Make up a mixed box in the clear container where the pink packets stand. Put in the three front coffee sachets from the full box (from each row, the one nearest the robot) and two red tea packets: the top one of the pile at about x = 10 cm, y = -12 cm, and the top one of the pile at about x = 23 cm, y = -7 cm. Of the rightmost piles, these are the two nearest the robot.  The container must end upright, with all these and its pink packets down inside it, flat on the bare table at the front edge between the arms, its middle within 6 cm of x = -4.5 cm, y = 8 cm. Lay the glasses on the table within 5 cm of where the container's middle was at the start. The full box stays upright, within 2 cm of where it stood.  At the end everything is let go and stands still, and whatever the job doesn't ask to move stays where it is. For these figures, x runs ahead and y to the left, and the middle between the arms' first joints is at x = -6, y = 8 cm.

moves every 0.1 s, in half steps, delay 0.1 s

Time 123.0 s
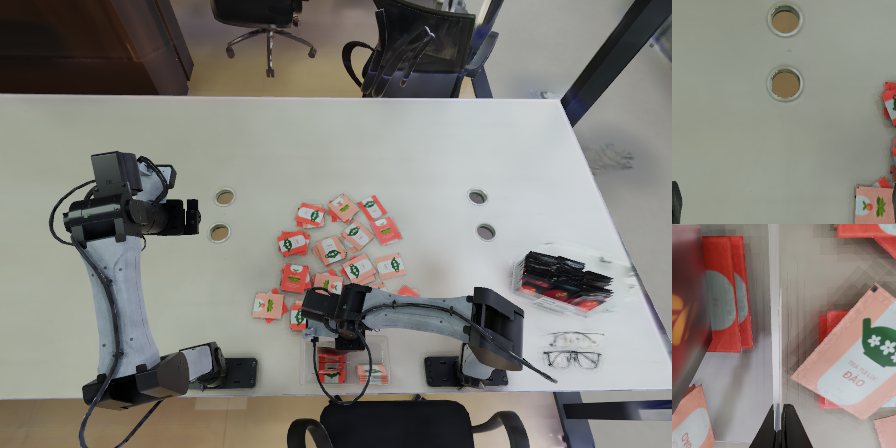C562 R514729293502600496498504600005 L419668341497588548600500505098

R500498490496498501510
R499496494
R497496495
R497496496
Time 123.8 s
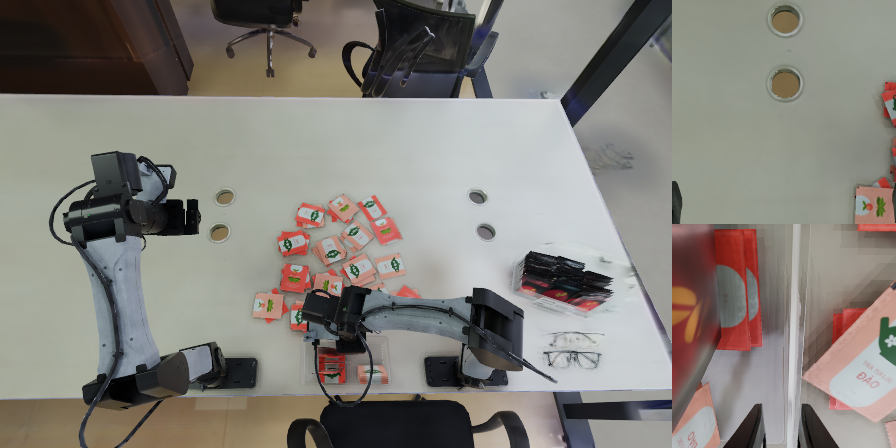C562 R514729292503600494497506600018 L419668341497588548600500505098

R498496500
R498496502
R498496502
R498496502
R498496502
R495478503
R493460504
R488422509
R482392512504502507500
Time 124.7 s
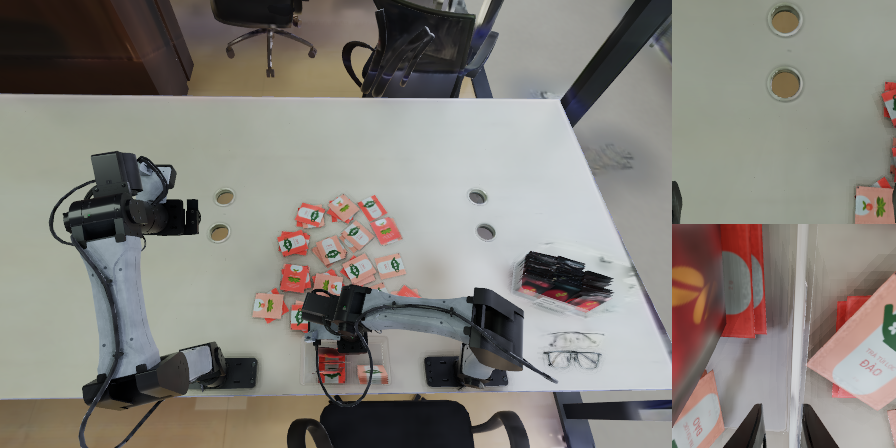C562 R515728291505600493497507600018 L419668341497588548600500505098

R490376522504506511540
R497376533505512513540
R527410568505532513520
R551442596505548515500
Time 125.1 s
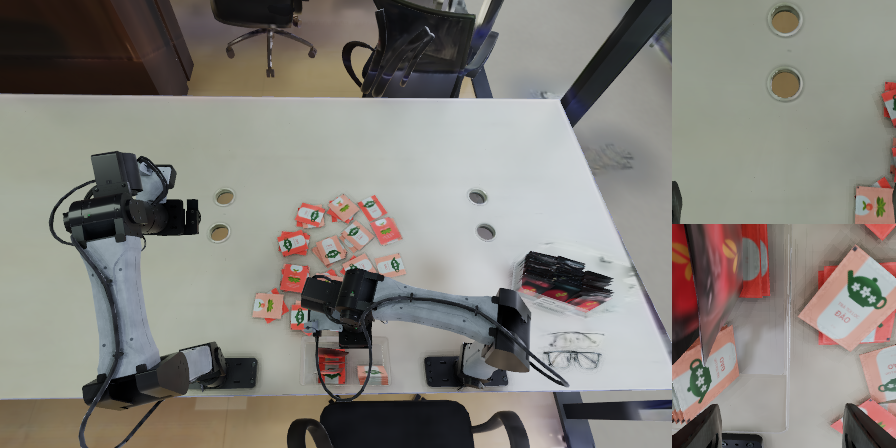C562 R516708294504600493500507600058 L419668341497588548600500505098

R583470613507564513500
R604488613506572509500
R622502603504578507500
R627506598506582507500
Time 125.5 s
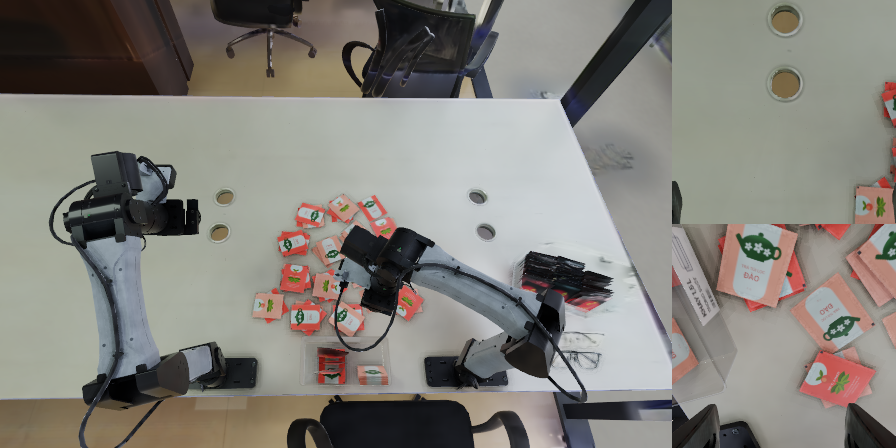C562 R530702313494600497534505594059 L419668341497588548600500505098

R638506581506586507500
R642504572508586507500
R648506554508590507500
R652506543509590506500
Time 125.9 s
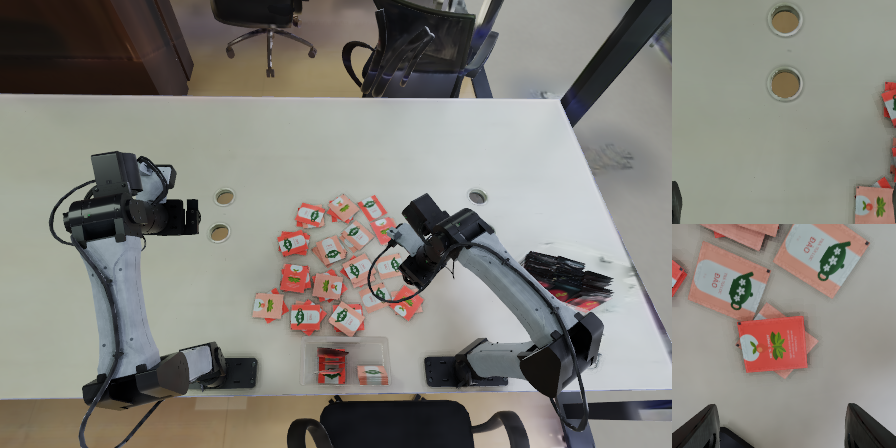C562 R554702328490599506574503567059 L419668341497588548600500505098

R656506522509594504500
R659506509511596504500
R660508491511598502500
R659508477512600499500
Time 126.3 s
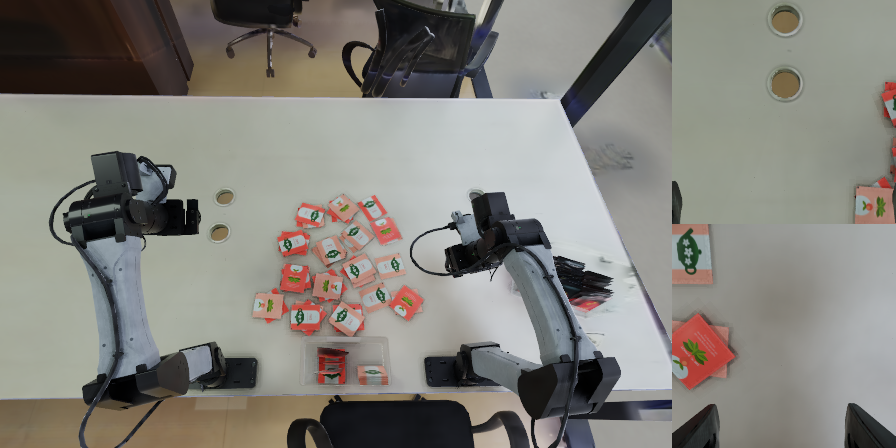C562 R578702332492598516596503527059 L419668341497588548600500505098

R654508457509602496500
R654508443509604494500
R647508424509606492500
R642508409506608491500
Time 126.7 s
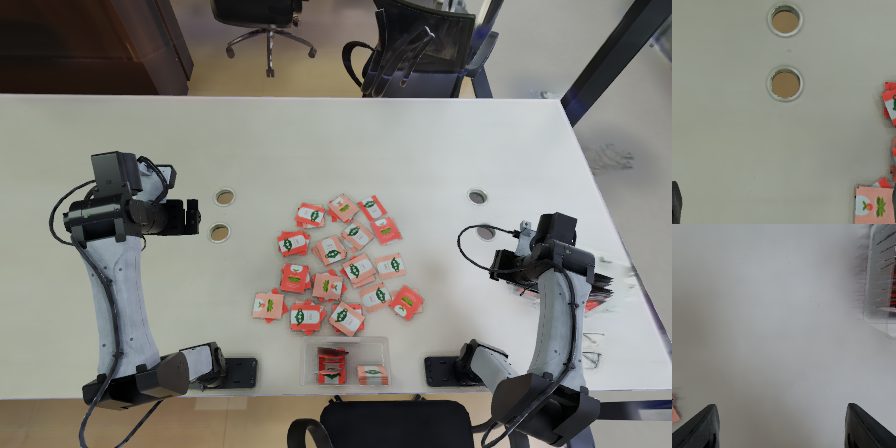C562 R608702325506596526593504463059 L419668341497588548600500505098

R630508391504608489500
R621510378503608487500
R604512364501608487500
R590510354499608488500
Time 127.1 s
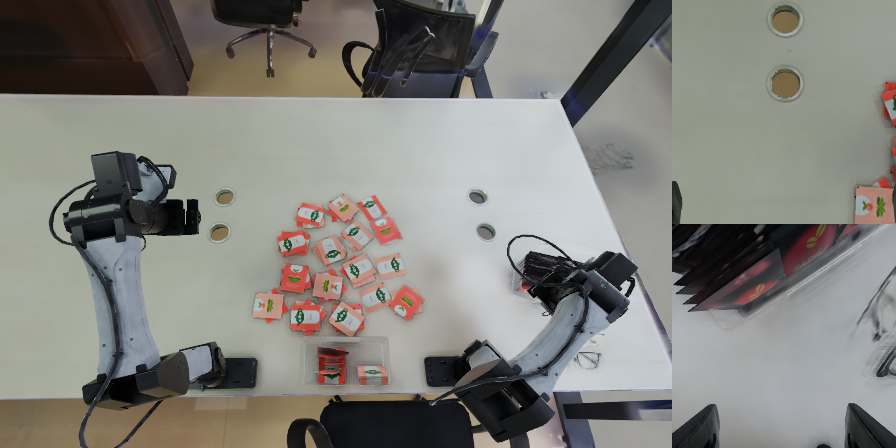C562 R630702308527594522556503417059 L419668341497588548600500505098

R571522371496592491500
R556532388494578491500
R539564422495552497500
R530588449494534499500
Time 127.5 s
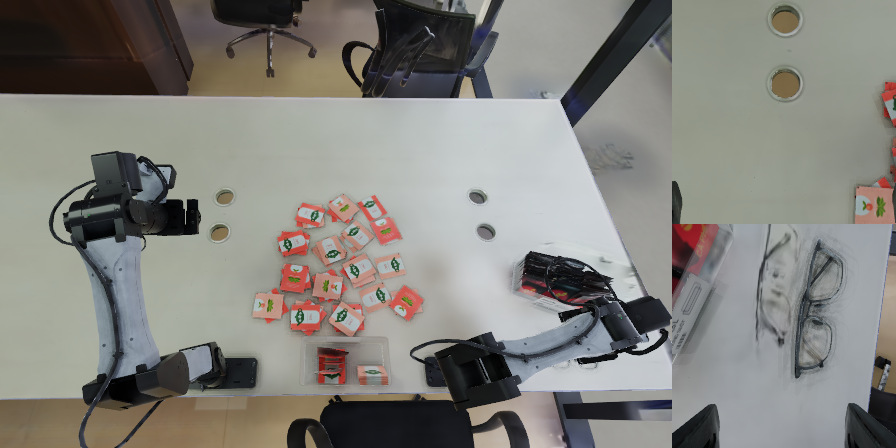C562 R642705289541591507512502401059 L419668341497588548600500505098

R516584470495518505500
R506570478493512508500
R503540483495510505500
R501524485495508503500
